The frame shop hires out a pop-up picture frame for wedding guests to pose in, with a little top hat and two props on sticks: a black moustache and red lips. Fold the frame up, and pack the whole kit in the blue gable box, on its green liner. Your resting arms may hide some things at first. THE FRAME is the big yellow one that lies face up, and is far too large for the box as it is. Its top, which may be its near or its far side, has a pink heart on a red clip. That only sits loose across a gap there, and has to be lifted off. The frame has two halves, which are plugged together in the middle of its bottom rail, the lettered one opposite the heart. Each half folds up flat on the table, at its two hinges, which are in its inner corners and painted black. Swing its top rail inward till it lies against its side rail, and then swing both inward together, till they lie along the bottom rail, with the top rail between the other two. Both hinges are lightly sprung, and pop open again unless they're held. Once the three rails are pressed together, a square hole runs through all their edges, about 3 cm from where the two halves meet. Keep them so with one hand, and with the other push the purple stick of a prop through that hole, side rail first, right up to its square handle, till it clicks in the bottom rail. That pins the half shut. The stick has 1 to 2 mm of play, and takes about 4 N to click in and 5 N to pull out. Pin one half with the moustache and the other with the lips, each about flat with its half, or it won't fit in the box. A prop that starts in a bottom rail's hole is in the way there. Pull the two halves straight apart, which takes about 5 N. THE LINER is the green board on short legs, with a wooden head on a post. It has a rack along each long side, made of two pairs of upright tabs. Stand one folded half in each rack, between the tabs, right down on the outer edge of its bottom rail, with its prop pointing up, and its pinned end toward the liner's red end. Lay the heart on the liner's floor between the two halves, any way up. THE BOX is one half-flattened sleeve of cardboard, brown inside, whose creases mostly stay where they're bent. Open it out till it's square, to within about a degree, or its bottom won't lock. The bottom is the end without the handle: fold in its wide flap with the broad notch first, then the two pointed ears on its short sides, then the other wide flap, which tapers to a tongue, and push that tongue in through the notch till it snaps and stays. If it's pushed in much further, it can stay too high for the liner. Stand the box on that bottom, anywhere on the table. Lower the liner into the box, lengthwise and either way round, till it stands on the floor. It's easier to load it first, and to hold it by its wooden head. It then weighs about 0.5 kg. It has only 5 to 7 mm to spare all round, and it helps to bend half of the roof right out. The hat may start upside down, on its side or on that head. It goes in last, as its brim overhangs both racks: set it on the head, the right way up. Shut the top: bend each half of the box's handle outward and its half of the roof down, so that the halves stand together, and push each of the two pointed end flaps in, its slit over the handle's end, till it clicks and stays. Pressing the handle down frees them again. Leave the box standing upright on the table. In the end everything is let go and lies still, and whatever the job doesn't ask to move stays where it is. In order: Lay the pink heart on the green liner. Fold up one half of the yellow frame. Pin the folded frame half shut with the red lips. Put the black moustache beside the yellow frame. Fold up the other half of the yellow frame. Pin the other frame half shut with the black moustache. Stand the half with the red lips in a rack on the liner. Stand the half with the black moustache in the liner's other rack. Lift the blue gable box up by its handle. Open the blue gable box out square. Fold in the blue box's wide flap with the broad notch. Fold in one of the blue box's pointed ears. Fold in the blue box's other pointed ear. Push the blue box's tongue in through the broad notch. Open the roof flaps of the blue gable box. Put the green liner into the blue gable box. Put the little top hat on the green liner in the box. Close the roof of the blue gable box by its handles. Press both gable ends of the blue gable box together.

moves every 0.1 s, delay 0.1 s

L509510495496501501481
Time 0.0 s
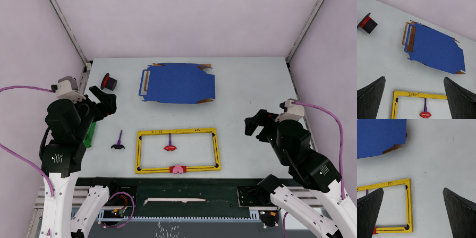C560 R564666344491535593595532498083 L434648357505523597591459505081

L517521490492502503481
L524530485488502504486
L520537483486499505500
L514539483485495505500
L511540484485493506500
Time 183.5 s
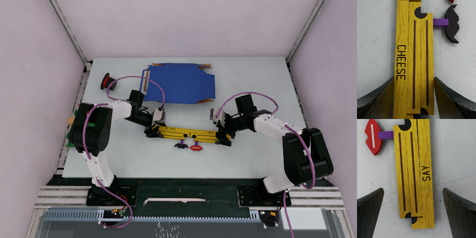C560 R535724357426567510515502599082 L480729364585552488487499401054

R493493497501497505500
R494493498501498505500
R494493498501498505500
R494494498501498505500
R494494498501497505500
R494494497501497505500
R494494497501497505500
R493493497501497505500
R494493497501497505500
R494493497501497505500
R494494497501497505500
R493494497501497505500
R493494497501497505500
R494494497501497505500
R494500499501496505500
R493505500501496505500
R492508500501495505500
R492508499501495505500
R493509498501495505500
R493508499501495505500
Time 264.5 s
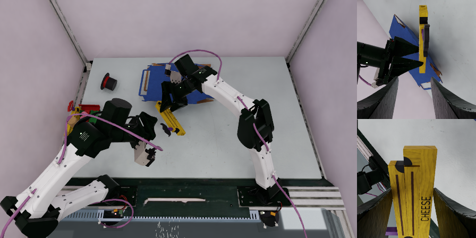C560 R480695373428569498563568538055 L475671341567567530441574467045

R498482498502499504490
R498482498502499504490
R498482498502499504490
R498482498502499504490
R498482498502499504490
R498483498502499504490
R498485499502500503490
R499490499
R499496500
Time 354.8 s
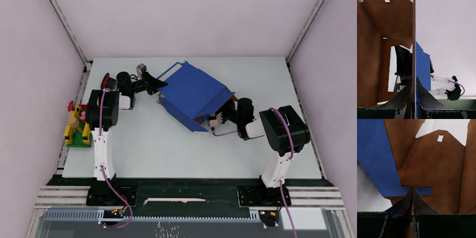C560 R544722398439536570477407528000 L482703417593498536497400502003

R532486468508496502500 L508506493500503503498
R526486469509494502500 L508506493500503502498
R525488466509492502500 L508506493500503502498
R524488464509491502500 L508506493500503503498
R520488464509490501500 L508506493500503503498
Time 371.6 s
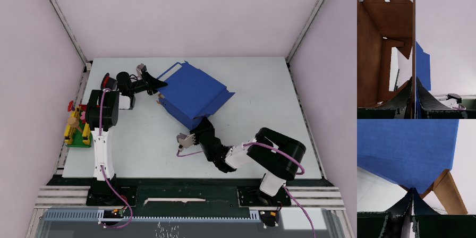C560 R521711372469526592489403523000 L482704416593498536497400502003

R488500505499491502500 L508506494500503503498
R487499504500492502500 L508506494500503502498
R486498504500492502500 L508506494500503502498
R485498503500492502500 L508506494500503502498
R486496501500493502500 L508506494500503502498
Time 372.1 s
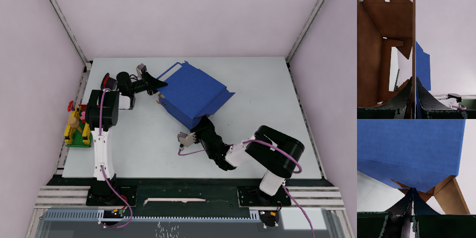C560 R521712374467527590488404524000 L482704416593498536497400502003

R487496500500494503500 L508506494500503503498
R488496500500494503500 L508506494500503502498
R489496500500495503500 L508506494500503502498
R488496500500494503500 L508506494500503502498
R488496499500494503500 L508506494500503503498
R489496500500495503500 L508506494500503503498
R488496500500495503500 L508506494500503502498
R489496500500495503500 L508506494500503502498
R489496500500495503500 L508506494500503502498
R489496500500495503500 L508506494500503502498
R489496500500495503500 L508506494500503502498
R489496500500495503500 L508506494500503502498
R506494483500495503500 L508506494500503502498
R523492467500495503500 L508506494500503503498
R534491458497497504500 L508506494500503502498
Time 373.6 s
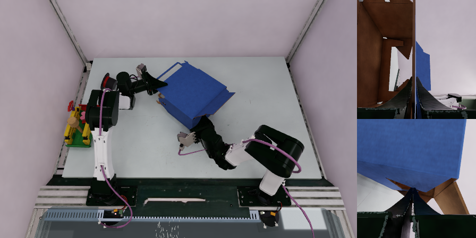C560 R525711370465527590487404524000 L482704416593498536497400502003

R537490455495499506500 L508506493500503502498
R527494465489502509500 L509506494500503502498
R525505471482506509500 L510506494500503502498
R525513476476508507500 L510506494500503502498
R524515477473508506500 L511506494500503502498
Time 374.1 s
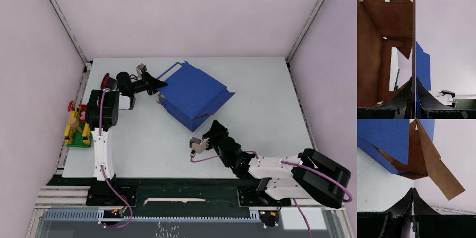C560 R533703361463527589502405530000 L482704416593498536497400502003

R520505481472509508500 L512506494500503502498
R519498483471510510500 L513506494500503502498
R517494486467511512500 L512506495500503502498
R516493488465512513500 L511506495500503502498
R512492488463512514500 L510506496500502502498
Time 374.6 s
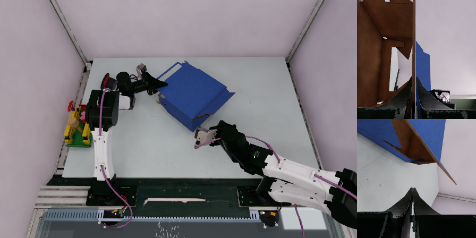C560 R537693359468544584523418552000 L482704416593498536497400502003

R509492487462511515500 L510506496500502502498
R507493486461510515500 L510506496500503502498
R505493485460510515500 L510506496500503502498
R499493487461510516500 L510506496500502502498
R493494490461510518500 L510506496500503502498
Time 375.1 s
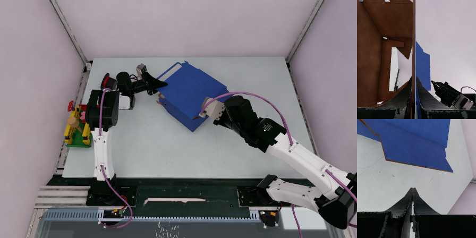C560 R540680363470564571548447569000 L482704416593498536497400502003

R485503495461510518500 L510506496500503502498
R479510498461510519500 L510506496500502502498
R476516496465509518500 L510506496500503502498
R478518494469508516500 L510506496500503502498
R480515491477505513500 L510506496500502502498
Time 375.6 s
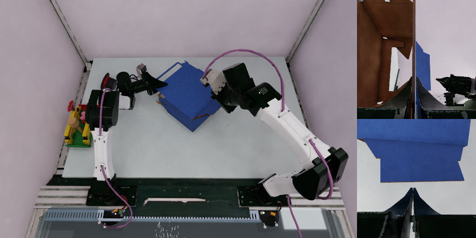C560 R534681370464580547567487573000 L482704416593498536497400502003

R482510492483503510500 L510506496500503502498
R485506493489501507500 L510506496500503502498
R488504493492500505500 L510506496500502502498
R492502492494500503500 L510506496500503502498
R494501491495500503500 L510506496500503502498
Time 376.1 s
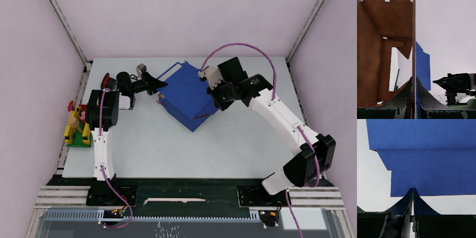C560 R531683371461582542570497572000 L482704416593498536497400502003

R495501491496499502500 L510506496500502502498
R495501490496499502500 L510506496500503502498
R495501490496499502500 L510506496500503502498
R495501490496499502500 L510506496500502502498
R495501490496499502500 L510506495500503502498
R495501490496498502500 L510506495500503502498
R496501490496498502500 L510506496500503502498
R496501491496498502500 L510506496500503502498
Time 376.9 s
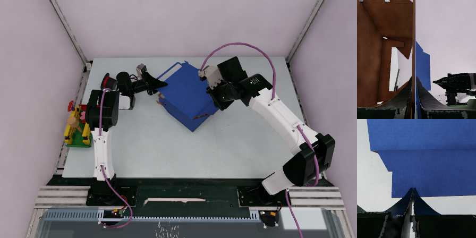C560 R530683371460582541570498571000 L482704416593498536497400502003

R497501491496499501500 L510506495500503502498
R497501492497499501500 L510506496500503502498
R497501492497499501500 L510506495500503502498
R497501492497499501500 L510506495500503502498
R497501492497499501500 L510506495500503502498
R497501492497499501500 L510506495500503502498
R497501493497499501500 L510506495500503502498
R497501493497499501500 L511506495500503502498
R497501493497498501500 L511506495500503502498
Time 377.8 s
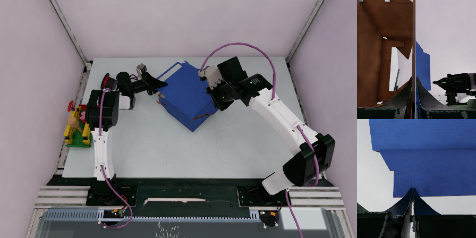C560 R530683370460582541570499571000 L482704416593498536497400502003

R497500494 L510506495500503502498
R497500494 L510506496500502502498
R497500495 L510506496500502502498
R498500495 L510506495500503502498
R498501495 L510506496500503502498
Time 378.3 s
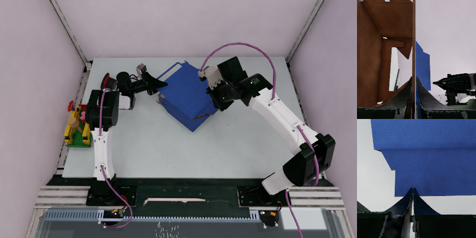C560 R530683370460582540570500572000 L482704416593498536497400502003

R498501496 L510506496500502502498
R498500496 L510506496500503502498
R498501496 L510506496500503502498
R498501497 L510506496500502502498
R498501497 L510506496500503502498
R498500497 L510506496500503502498
R498500497 L510506496500502502498
R498500497 L510506495500503502498
R498501497 L510506496500503502498
R498501497 L510506496500502502498
R498501497 L510506496500503502498
R499501497 L510506496500503502498
R497508500 L510506496500502502498
R495516504 L510506496500503502498
R499524500500499501500 L510506496500503502498
R503532495 L510506496500502502498
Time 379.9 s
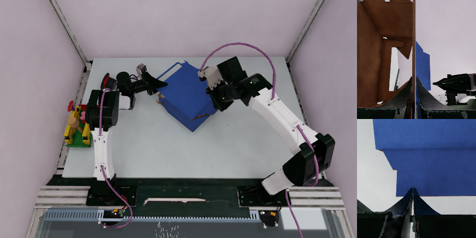C560 R529684370459582539569501572000 L482704416593498536497400502003

R507537491501499501500 L510506496500503502498
R508529492504499503500 L510506496500503502498
R505522498511500509500 L510506496500502502498
R502521502515500513500 L511506496500503502498
R499524506518499517500 L511506497500503502498
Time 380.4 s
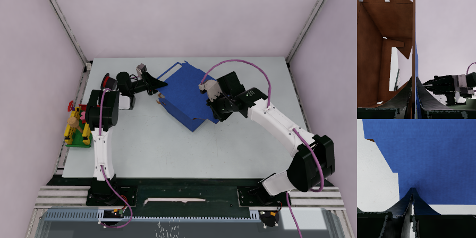C560 R532700365457582538569502573000 L482704416593498536497400502003

R495522511521500519500 L511506497500502502498
R489518517522500520500 L511506497500502502498
R486513520523500520500 L511506497500502502498
R486502520519500517500 L511506497500502502498
R486497520518500516500 L511506497500503502498
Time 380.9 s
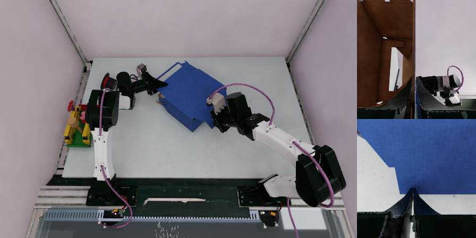C560 R531713365445567550569502572000 L482704416593498536497400502003

R486493520517500515500 L510506497500502503498
R488498517516500514500 L510506497500502503498
R493502512511500511500 L510506498500502503498
R494502511510500509500 L510506497500502503498
R495500510509500508500 L510506497500502503498
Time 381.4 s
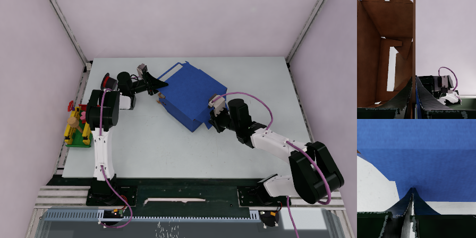C560 R527713370437551558568501573000 L482703416593498536497400502003

R494501509509501508500 L510506497500502503498
R496500507507501507500 L510506497500502503498
R497500507507501507500 L510506497500502503498
R497500507507501506500 L510506497500502503498
R497499506507501506500 L510506497500502503498
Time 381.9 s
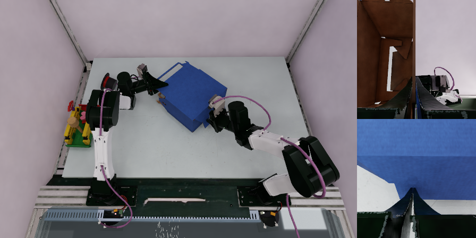C560 R525715372434545560568501573000 L482703416593498536497400502003

R498499505506501505500 L510506497500503503498
R500498503505501504500 L510506497500503503498
R501497502505501503500 L510506497500502503498
R502497502504501502500 L510506498500502502498
R502497501504501502500 L510506497500502502498
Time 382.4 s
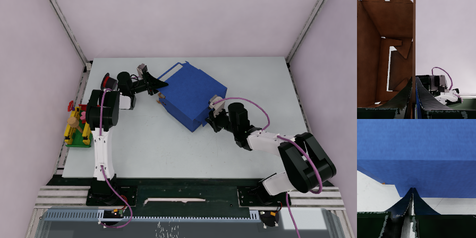C560 R524715373433542561568501573000 L483703416593498536497400502003

R502497501504501502500 L510506497501502502498
R502497501504501502500 L510506497500502502498
R502497501504501502500 L510506497500502502498
R502497502504501502500 L510506497500502502498
R502498502503501502500 L510506497501502502498
R502498502503501502500 L510506497501502502498
R502498501502501502500 L510506497500502502498
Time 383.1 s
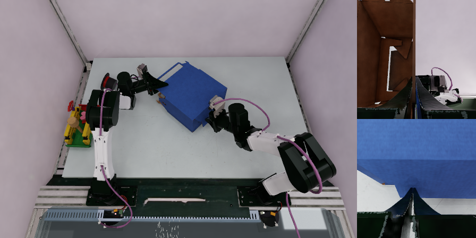C560 R525715373433541562568501573000 L483703416593498536497400502003

R502498501503501502500 L510506497500502503498
R502498502 L510506497501502503498
R502498502 L510506498501502502498
R502498502 L511506498500502502498
R499500502503501503500 L511506498500503502498
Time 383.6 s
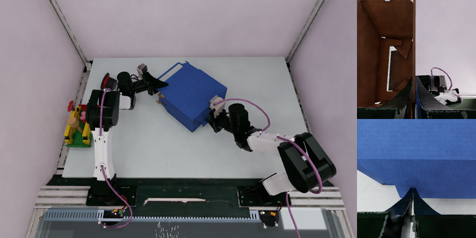C560 R524715373433540562568501573000 L483703416593498536497400502003

R497501503505501504500 L511506499501502502498
R495502503506501505500 L511506499501502502498
R494503503506501505500 L511506500501502502498
R493503502506501506500 L511506500500502502498
R493502502506501506500 L510506499501502502498
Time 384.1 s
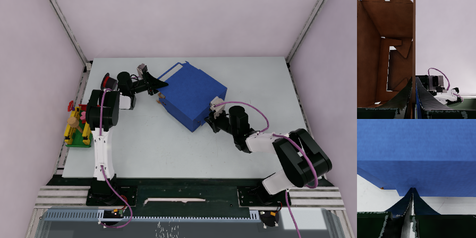C560 R523717374431534564568500573000 L483703416593498535497400502003

R494500501504501504500 L510506499501502502498
R496497500503501503500 L510506499501502502498
R498496500503501502500 L510506499500502502498
R498496500503501502500 L510506499500502502498
R498496500 L510506499500502502498
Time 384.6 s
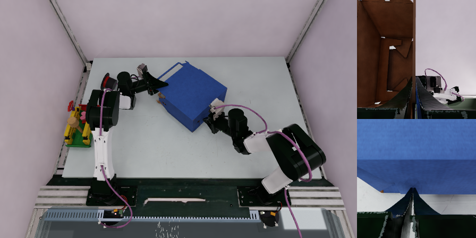C560 R522718374431531565569501573000 L483703416593498535497400502003

R498496500 L511506499501502502498
R498496500 L511506499500502502498
R498496500 L510506499501502502498
R498496500 L510506499501502502498
R498496499 L510506499501502502498
R498496500 L510506499500502502498
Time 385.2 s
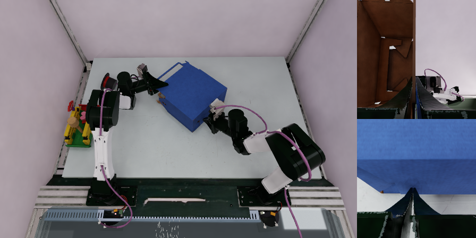C560 R522718374431530566569501572000 L483703416593498535497400502003

R498496500 L510506499500502502498
R498497500 L510506499501502502498
R498497500 L510506499501502502498
R496497503 L510506499500502502498
R493497506 L510506499500502502498
R491497508502499502500 L510506499500502502498
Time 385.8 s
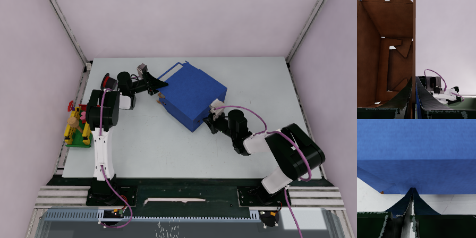C560 R522718375431529566569500572000 L483703416593498535497400502003

R490497510 L510506499501502502498
R490495511502500502500 L510506499501502502498
R489492512503500502500 L511506499500502502498
R489491513504500503500 L511506499500502502498
R489491513504500503500 L510506499501502502498
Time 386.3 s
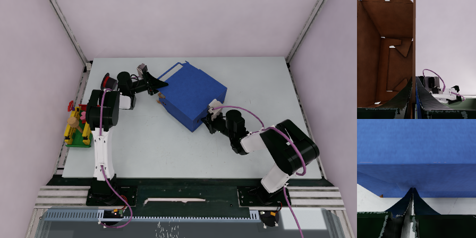C560 R520720376431530566569501572000 L483703416593498536497400502003

R490489512504500503500 L510506499501502502498
R491486511504500503500 L510506499501502502498
R492484511504500502500 L510506499500502502498
R493484511504500502500 L510506499500502502498
R492484510504500502500 L510506499500502502498
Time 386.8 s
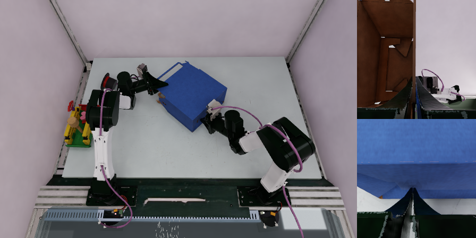C560 R520721376431530566569501572000 L482703416593498536497400502003

R493484510504500502500 L510506499500502502498
R493484510504500502500 L510506499500502502498
R493484510504499502500 L510506499501502502498
R493484510504499502500 L511506498500502502498
R492484510504499502500 L510506499500502502498
R493484510504499502500 L510506499500502502498
R493484510504499502500 L510506499500502502498
R493484510504499502500 L510506498500502502498
R493484510504499502500 L510506499500502502498
R492484510504499502500 L510506499501502502498
R493485509504500502500 L511506498500502502498
R494486507505500503500 L511506498500503502498
R495487506505499503500 L512506497500503502498
R495487506505499503500 L512506497500503502498
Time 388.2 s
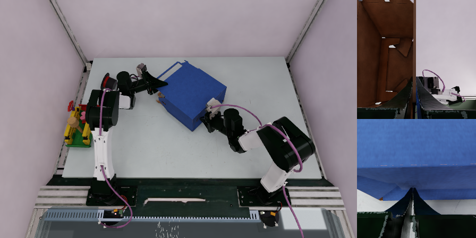C560 R519721377431530566569502572000 L482703417593498537497400502003

R495487505505499503500 L512506497500503502498
R495487506505499503500 L512506497500503502498
R495487505505499503500 L512506497500503502498
R495487505505499503500 L512506497500503502498
R495487505505499503500 L512506497500503502498
R495487506505499503500 L512506497500503502498
R495487505505499503500 L512506497500503502498
R495487505505499503500 L512506497500503502498
R494486507505499503500 L512506497500503502498
R492485508505499503500 L512506497500503502498
R490484510505499503500 L512506497500503502498
R489484511505499503500 L512506497500503502498
R490485509504499502500 L513507496500504502498
R492486507504499502500 L514507495500504502498
R494488504503500502500 L514506494500504502498
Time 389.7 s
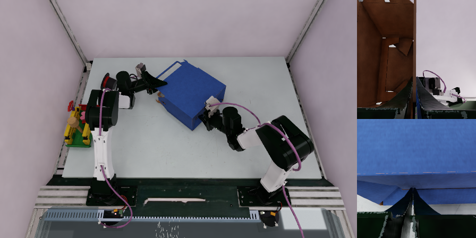C560 R517719380430528566569501572000 L481703418593498538497400502003

R497492502 L515506494500504502498
R497492502 L515506494500504502498
R497492502 L515507494500504502498
R497492502 L515507494500504502498
R497492502 L515506494500504502498
R497492502 L515506494500504502498
R497492502 L515507494500504502498
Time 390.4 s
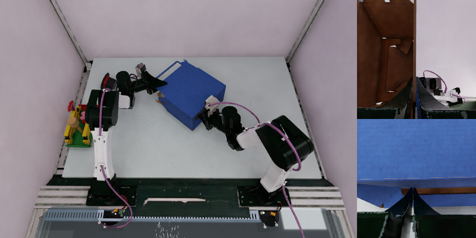C560 R517719380431528566569501572000 L481703418593498538497400502003

R497492502 L515507494500504502498
R498493502 L515506494500504502498
R498493502 L515507494500504502498
R498493501 L515507494500504502498
R498493501 L515507494500504502498
R498493501 L515507494500504502498
R498493501 L515506494500504502498
R498493501 L515506494500504502498
R498493501 L515507494500504502498
R498493501 L515507494500504502498
R498493501 L515506494500504502498
R501495499 L515507494500504502498
R503497496 L515507494500504502498
R506498494 L515506494500504502498
R508500491 L515506494500504502498
R511502489 L515507493500504502498
R514508486 L515507493500505502498
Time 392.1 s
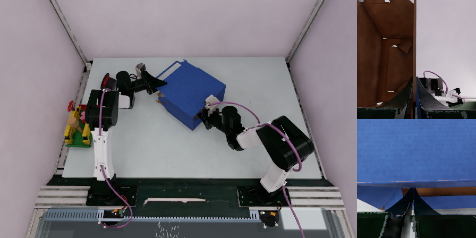C560 R516716380430525567569500572000 L481703418592498538497400502003

R523511478497500497500 L515506493500505502498
R530513473494500494500 L515506493500505502498
R535516470491500492500 L516507493500505502498
R530526474489501490500 L516506493500505502498
R530541474484501487500 L515506493500505502498
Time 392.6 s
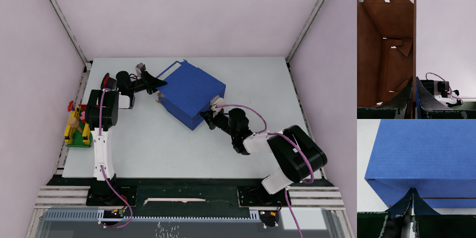C560 R520703376428513568568497573000 L481703418593498538497400502003

R530557471480502485500 L514507494500504502498
R528561473479502485500 L513507495500504502498
R528558473480502486500 L512507495500504502498
R527556475481502486500 L512506495500503502498
R528556475481502486500 L512507495500503502498
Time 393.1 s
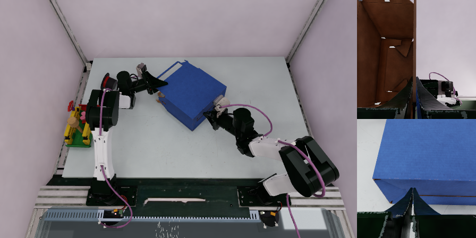C560 R522703373428518567568497574000 L482703417593498537497400502003

R528554474481502486500 L512507495500503502498
R527555475481502486500 L512507495500503502498
R527556474480502486500 L512507495500503502498
R526557475481502486500 L512507495500503502498
R524558477481502487500 L512507495500503502498
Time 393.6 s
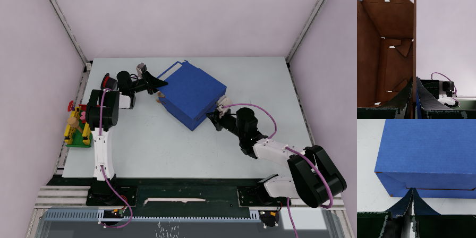C560 R525701371429521567568496574000 L482703417593498537497400502003

R522559479482502488500 L512507495500503502498
R520559480482502488500 L512507495500503502498
R520558481482502489500 L512507495500503502498
R520557481483502489500 L512507495500503502498
R520556482483502489500 L512507495500503502498
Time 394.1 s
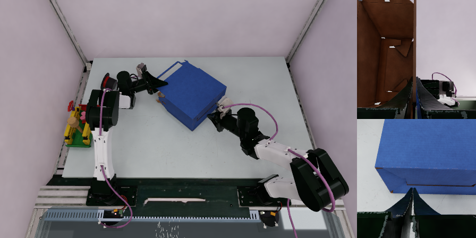C560 R525702370429523566568496574000 L482703417593498537497400502003

R520556482483502489500 L512507495500503502498
R520556482483502489500 L512507495500503502498
R520556482483502489500 L511507495500503502498
R519555482484502489500 L512507495500503502498
R519555482484502489500 L512506495500503502498
R517552483484502490500 L512507495500503502498
R515545485486501491500 L512507495500503502498
R514543485486501491500 L512507495500503502498
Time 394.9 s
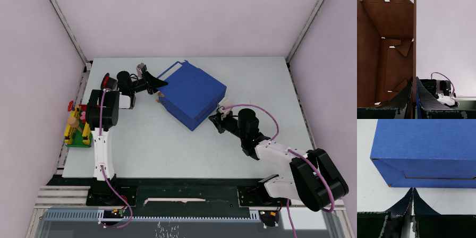C560 R527705370430526566568497573000 L482703417593498537497400502003

R514543485486501491500 L512507495500503502498
R513543485486501492500 L512507495500503502498
R513541486487502492500 L512507495500503502498
R513540486487501492500 L512507495500503502498
R513540486487502492500 L512507495500503502498
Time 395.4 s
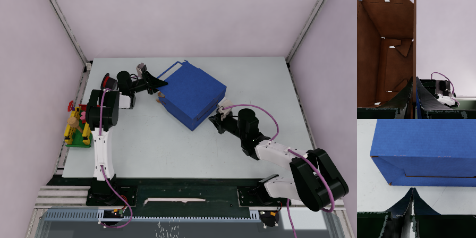C560 R527706369430528566568497573000 L482703417593498537497400502003

R514540487487502492500 L512507495500503502498
R513540486488502493500 L512507495500503502498
R514540487488502493500 L512507495500503502498
R513539487488502493500 L512507495500503502498
R513539487488502493500 L512507495500503502498
R513538487488502493500 L512507495500503502498
R513538487488502493500 L512506495500503502498
R513538488488502493500 L512507495500503502498
R513538488488502493500 L512506495500503502498
R513538488488502493500 L512507495500503502498
R513538487488502493500 L512507495500503502498
R513538487488502493500 L512507495500503502498
R512536488489501493500 L512507495500503502498
R511533490490501493500 L512507495500503502498
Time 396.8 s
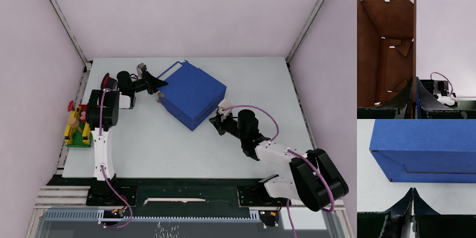C560 R528708368430529565568498573000 L482703417593498537497400502003

R510531490490501494500 L512507495500503502498
R509531489490501494500 L512507495500503502498
R509530489490501494500 L512506495500503502498
R509530489490501494500 L512507495500503502498
R510530490490501494500 L512507495500503502498
R510530490490501494500 L512507495500503502498
R510529490490501494500 L512507495500503502498
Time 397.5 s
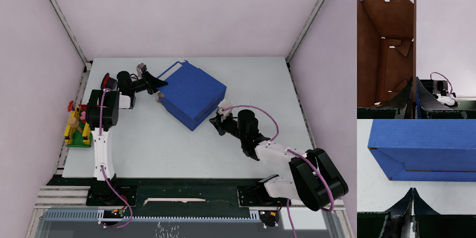C560 R528709368431530565568498573000 L482703417593498537497400502003

R500500500500500500500 L512507495500503502498
L512507495500503502498
L512507495500503502498
R503503500 L512507495500503502498
R503506499 L512507495500503502498
R503506499497501499500 L511507495500503502498
